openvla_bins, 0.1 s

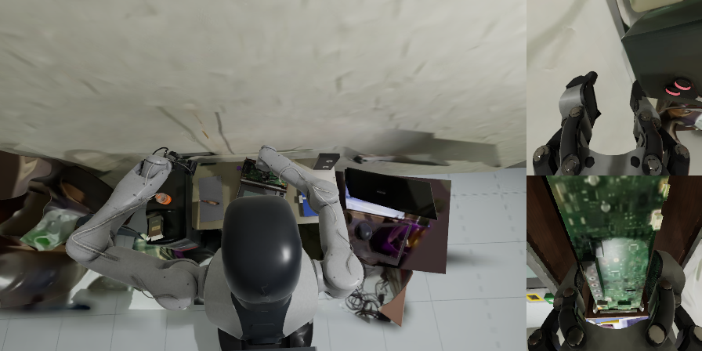R 19 -5 1321, 1 30 95, 23 -93 29, 77. L -416 -70 1152, -1 -21 98, -31 93 19, 37. Camera 1280, -2 -31 -95

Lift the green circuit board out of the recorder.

127 127 125 129 120 130 78 128 128 128 128 128 128 79
